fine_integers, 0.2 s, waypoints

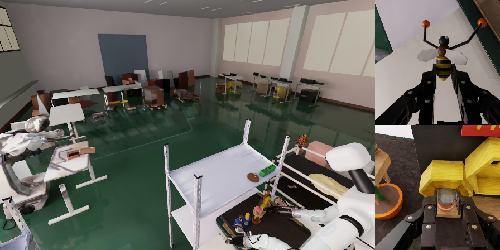R 529 -24 90, 81 27 -52, 31 -95 0, 23. L 478 443 75, 62 8 -78, -36 -86 -37, 19. Camera -117 1122 1421, 79 -45 -42, -49 -87 0
52909,-2381,9040,-25732,-4155,-14536,2302,47775,44273,7526,-26640,6923,-9044,1948

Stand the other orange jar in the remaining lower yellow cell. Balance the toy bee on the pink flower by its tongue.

53791,-2014,8974,-25698,-4125,-14536,0,48722,43093,9717,-26340,8204,-8813,0
